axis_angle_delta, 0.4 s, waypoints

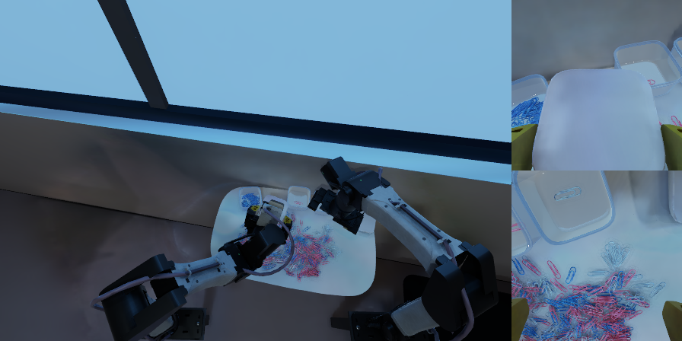R 293 -159 104, 5 5 -100, -50 -86 -7, 94. L 300 18 91, 81 -29 -51, -34 -94 -2, 79. Camera 27 55 898, 46 2 -89, 2 -100 -1

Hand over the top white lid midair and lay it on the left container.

right position: 1.0 -6.9 -1.3; rotation: -0.52 -0.83 0.21 21.1; gripper: 9.4
left position: 3.6 4.1 -0.5; rotation: -0.04 0.01 1.00 16.5; gripper: 7.6
